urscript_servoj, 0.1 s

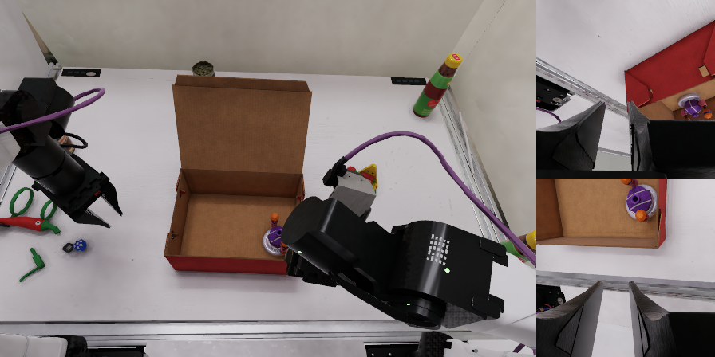R joints 64 69 68 -58 23 69, 156 -65 199, 55 25 -80, -8 -93 -35, 28. L joints 0 88 78 -79 6 -51, 245 264 153, 1 -9 -100, 78 -62 7, 27. Camera -1 5 702, 51 -4 -86, -2 -100 4
servoj([1.1209, 1.1961, 1.1810, -1.0174, 0.3979, 1.1989]) # right
rq_move(175) # right
servoj([0.0049, 1.5374, 1.3564, -1.3740, 0.1007, -0.8820]) # left
rq_move(178) # left

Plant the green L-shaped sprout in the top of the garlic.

servoj([1.1167, 1.2004, 1.1837, -1.0023, 0.4293, 1.2292]) # right
servoj([0.1072, 1.4834, 1.3138, -1.3465, 0.0675, -0.6928]) # left
rq_move(181) # left
